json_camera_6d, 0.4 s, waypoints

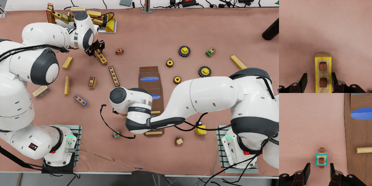R -73 120 983, 3 31 95, 100 1 -4, 43. L -293 -275 1177, 1 32 95, 83 -53 17, 53. Camera 1057, -3 -31 -95
{"right": {"position": [-0.073, 0.120, 0.983], "rotation": [0.018, -0.951, 0.308, 0.999, 0.007, -0.038], "gripper": 0.043}, "left": {"position": [-0.293, -0.275, 1.177], "rotation": [-0.558, -0.783, 0.273, 0.830, -0.530, 0.174], "gripper": 0.053}}

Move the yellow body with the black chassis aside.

{"right": {"position": [-0.073, 0.120, 0.983], "rotation": [0.018, -0.950, 0.310, 0.999, 0.008, -0.032], "gripper": 0.043}, "left": {"position": [-0.290, -0.280, 1.192], "rotation": [-0.553, -0.787, 0.273, 0.833, -0.533, 0.150], "gripper": 0.053}}
